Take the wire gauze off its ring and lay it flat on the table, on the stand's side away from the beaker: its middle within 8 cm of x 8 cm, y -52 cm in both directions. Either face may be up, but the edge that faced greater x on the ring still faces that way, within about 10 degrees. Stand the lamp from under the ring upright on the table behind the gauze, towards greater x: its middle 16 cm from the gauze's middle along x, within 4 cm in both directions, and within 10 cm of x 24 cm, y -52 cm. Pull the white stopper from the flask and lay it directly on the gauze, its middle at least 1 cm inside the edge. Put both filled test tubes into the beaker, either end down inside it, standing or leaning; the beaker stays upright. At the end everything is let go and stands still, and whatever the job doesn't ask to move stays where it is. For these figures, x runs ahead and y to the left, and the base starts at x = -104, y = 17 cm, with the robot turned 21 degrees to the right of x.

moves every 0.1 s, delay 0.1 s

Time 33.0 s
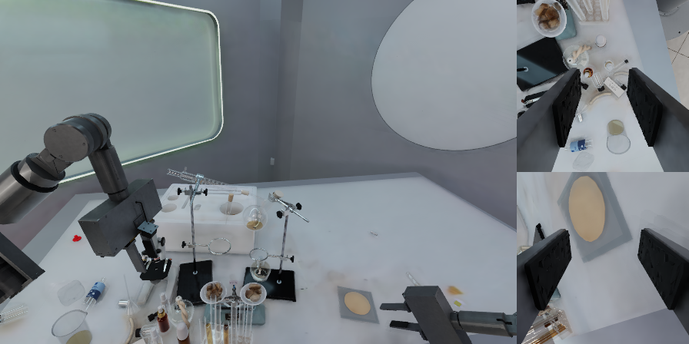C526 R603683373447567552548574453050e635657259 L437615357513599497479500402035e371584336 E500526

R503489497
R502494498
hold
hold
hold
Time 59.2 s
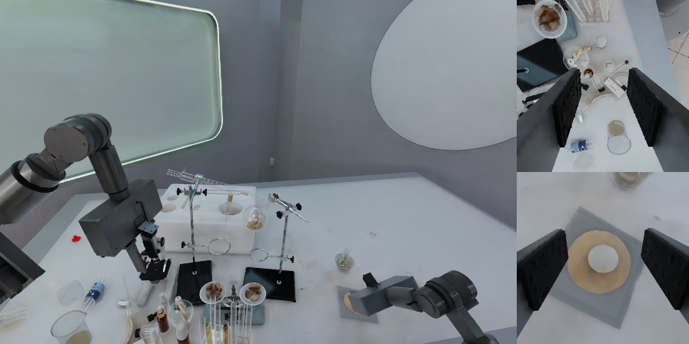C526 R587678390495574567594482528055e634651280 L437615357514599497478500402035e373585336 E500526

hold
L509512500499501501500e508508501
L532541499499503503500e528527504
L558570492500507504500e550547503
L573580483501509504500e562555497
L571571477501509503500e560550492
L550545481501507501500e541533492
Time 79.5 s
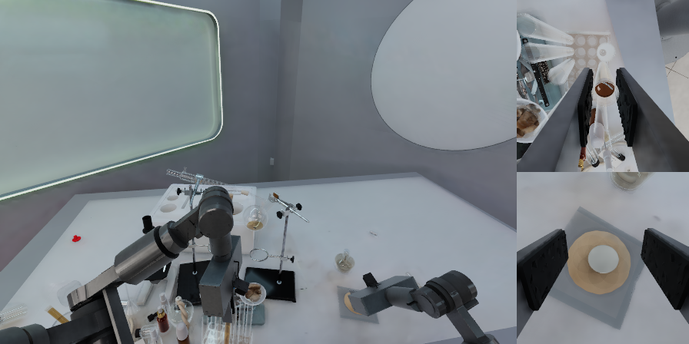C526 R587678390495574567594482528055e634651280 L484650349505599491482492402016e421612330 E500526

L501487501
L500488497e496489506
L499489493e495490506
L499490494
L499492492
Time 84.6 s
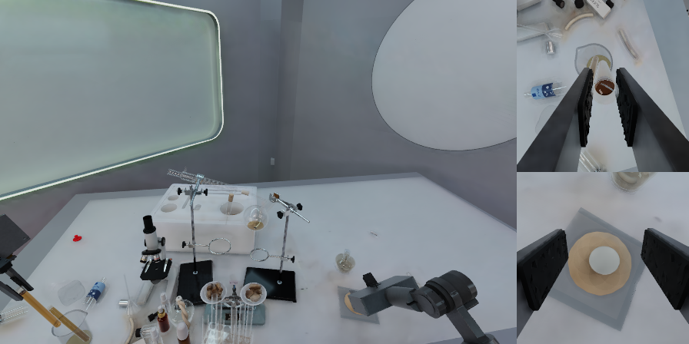C526 R587678390495574567594482528055e634651280 L361636352536593503482510402016e309576278 E500526

L503511500
L503511500
L503513500
L503511500
L503511501
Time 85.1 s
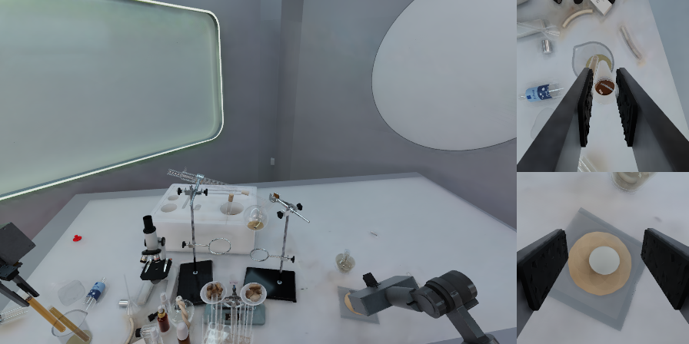C526 R587678390495574567594482528055e634651280 L362642352536593503483510402016e309578277 E500526

L503513501
L503512500
L503511500
L504513501
L503511501
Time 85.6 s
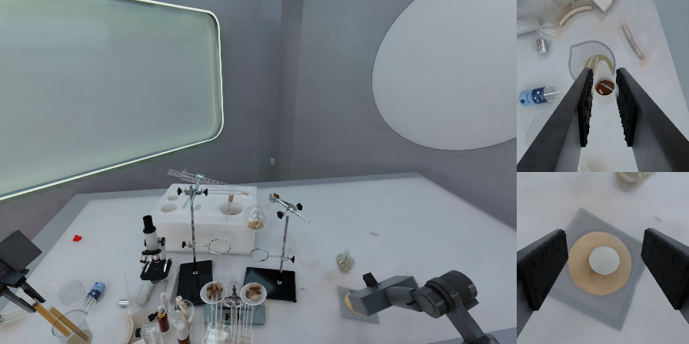C526 R587678390495574567594482528055e634651280 L363648353536593503483510402016e309581278 E500526

L503511500
L503513500
L503512501
L503512501
L503513501e500502499
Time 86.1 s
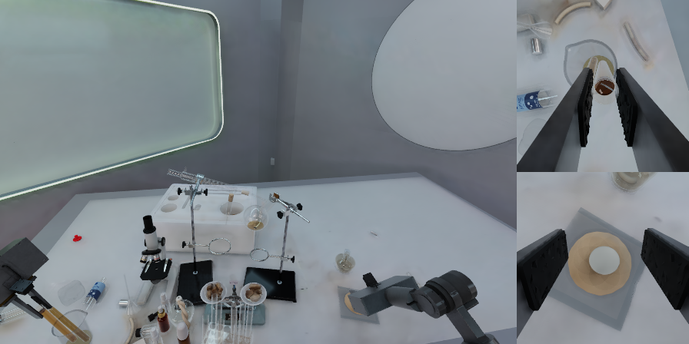C526 R587678390495574567594482528055e634651280 L365655353536593503482510402016e310584278 E500526

L502509500e499499499
L502506500
L502506501
L501503500501500500520
L500501500501500500520
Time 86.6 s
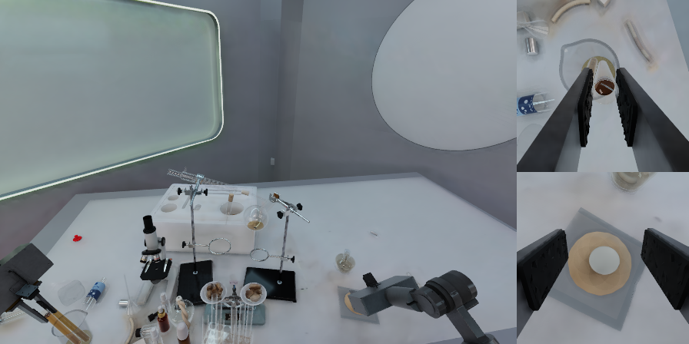C526 R587678390495574567594482527055e634651280 L367659353536593503482510402023e310585278 E500526

L499501499500500500507
hold
hold
hold
L500494500
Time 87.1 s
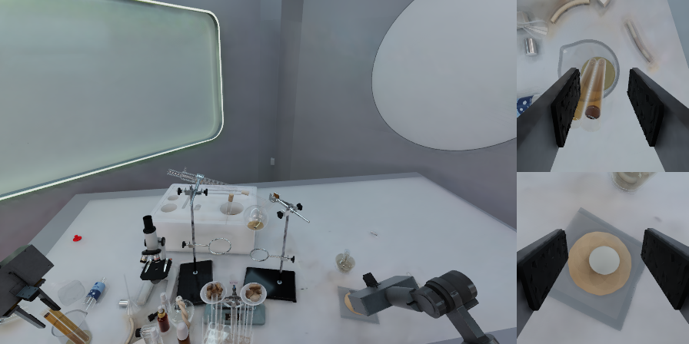C526 R587678390495574567594482528055e634651280 L367659353536593503483510402036e310585278 E500526

L500488500
L499490500
L499490500
L499487500
L499490500
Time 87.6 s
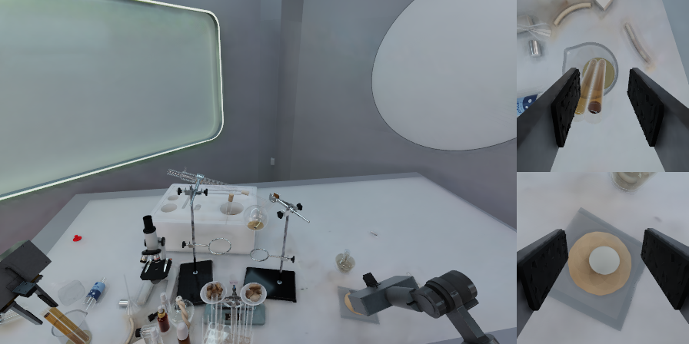C526 R587678390495574567594482528055e634651280 L366655353536593503482510402036e310583278 E500526

L499491500
L499488500
L500491500
L500490500
L499487500
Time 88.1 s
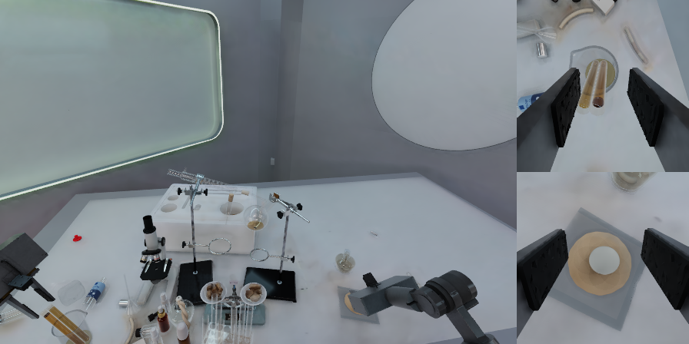C526 R587678390495574567594482528055e634651280 L366650353536593503482510402036e310581278 E500526

L499490500
L500497500
hold
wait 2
R504499503499502500500e497499504
R513499513497505499500e490497512
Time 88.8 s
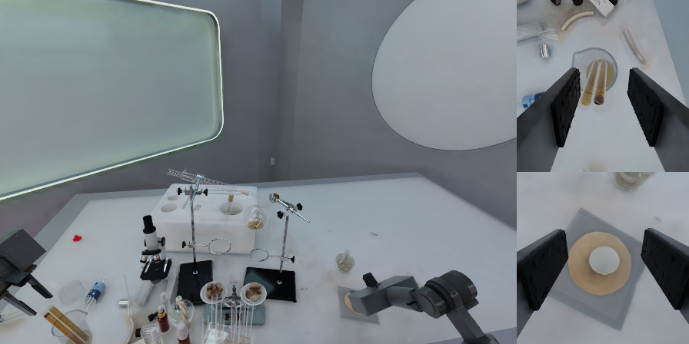C526 R588678390495574567595482527055e633650281 L366647353536593503482510402036e309580278 E500526

R523500523494508498500e481494521
R528501527491510498500e473490529
R526503524487511499500e466486535
R519507517483511500500e461481539
R506510507480509502500e458476539
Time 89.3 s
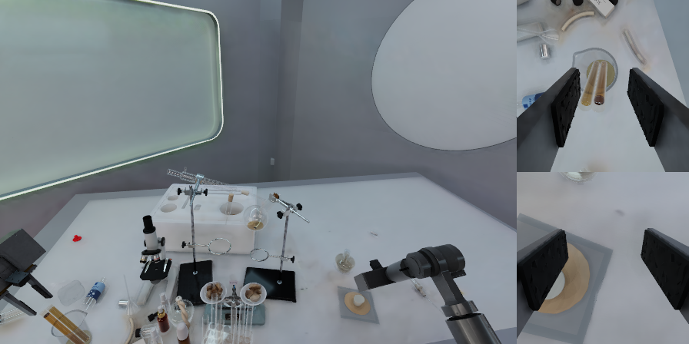C526 R601680400508585552598483514055e622645294 L366647353536593503482510402036e309580278 E500526

R492511496478505503500e458473536
R479509486477502504500e460472533
R471506480478499505500e464472528
R468502479481497505500e469475522
R472500481485497504500e476480515
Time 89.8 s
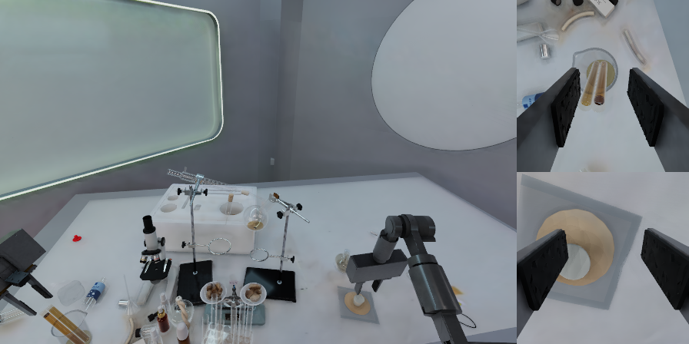C526 R594685395503599514599495513055e603633311 L366647353536593503482510402036e309580278 E500526

R482498487491498502500e486488508
R493498495497499501500e495496503
hold
hold
hold
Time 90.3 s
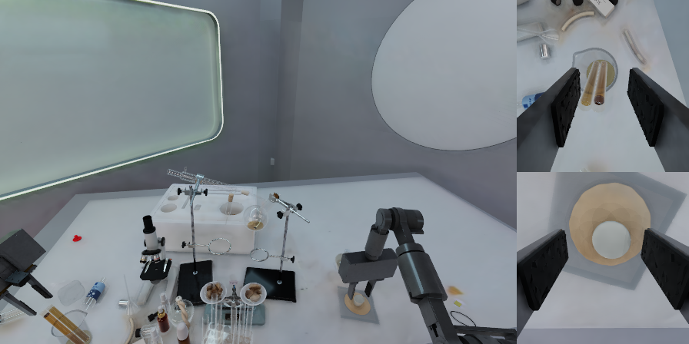C526 R588685391499600503599500516055e597628315 L366647353536593503482510402036e309580278 E500526

hold
R500506500500500500505
R501512501500500500505
R501510500
R501510500500500500506
R501513500500500500506
R501510500
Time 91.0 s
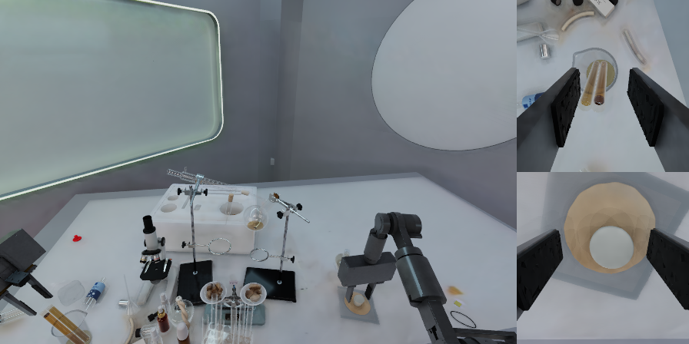C526 R588689391499600504599500516064e597629314 L366647353536593503482510402036e309580278 E500526

R501510500500500500505
R501512500500500500505
R500509500
R500505500
R500504500
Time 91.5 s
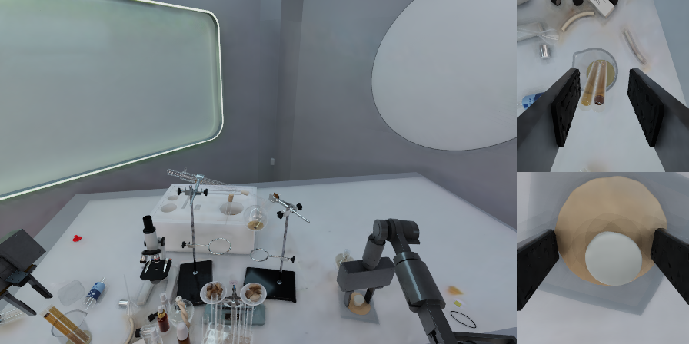C526 R588694391499600504599500516070e597630313 L366647353536593503482510402036e309580278 E500526

R500504500
R500502500
Re495500499
Re495500499
R500501500500498500500
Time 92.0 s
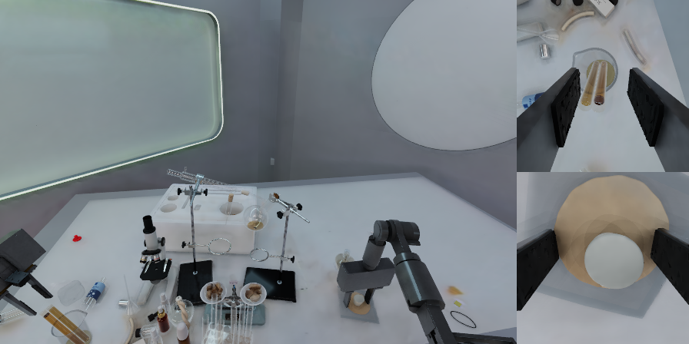C526 R588695392499600504599501516070e597630313 L366647353536593503482510402036e309580278 E500526

hold
R500501500500497500500
hold
hold
R500494499
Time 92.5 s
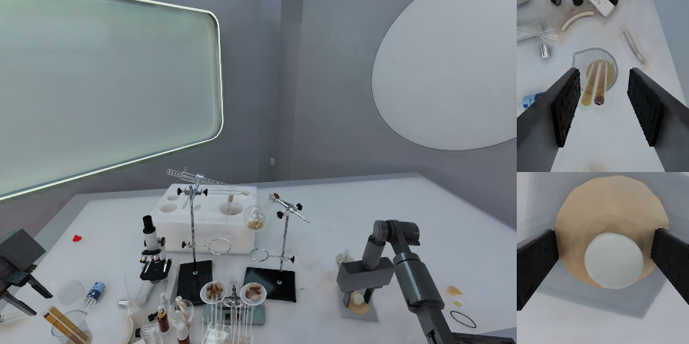C526 R588695392499600504598501519070e596630313 L366647353536593503482510402036e309580278 E500526

R500489499
R500489500
R500488500
R500486500
R500488500
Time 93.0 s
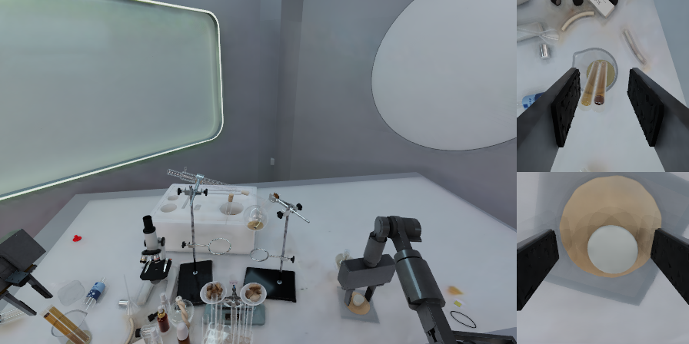C526 R588691391499600503598501520070e596629314 L366647353536593503482510402036e309580278 E500526

R500488500
R500486500
R500488501
R500488501
R500486500
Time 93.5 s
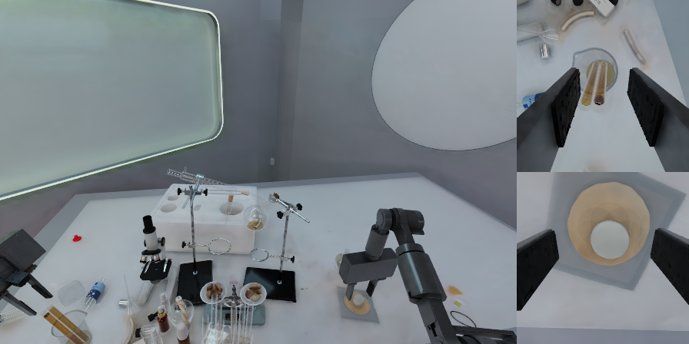C526 R588684391499600503598500520070e596627315 L366647353536593503482510402036e309580278 E500526

R500488500e494496502
R500494500e494498500
hold
hold
hold
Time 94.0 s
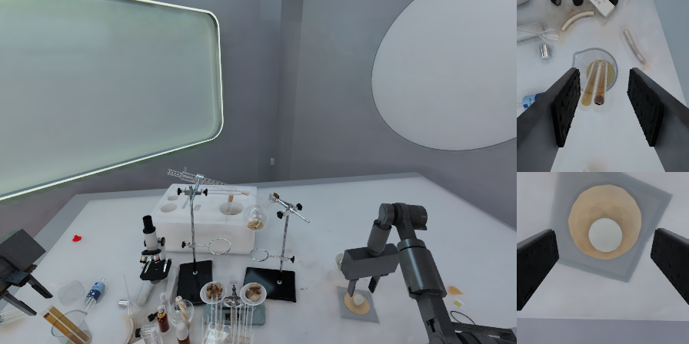C526 R589681391499600503598500520070e595626316 L366647353536593503482510402036e309580278 E500526

hold
hold
hold
hold
hold
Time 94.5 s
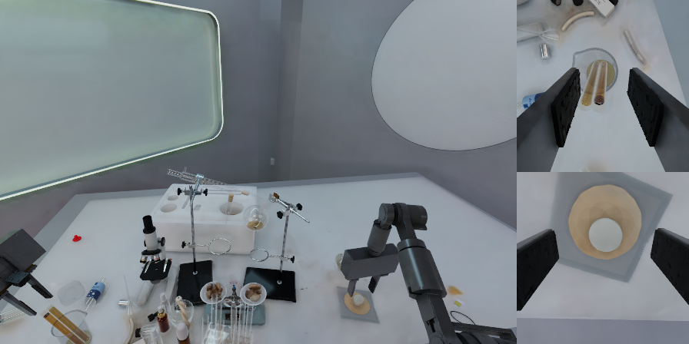C526 R589681391499600503598500520070e595626316 L366647353536593503482510402036e309580278 E500526

hold
hold
hold
hold
hold
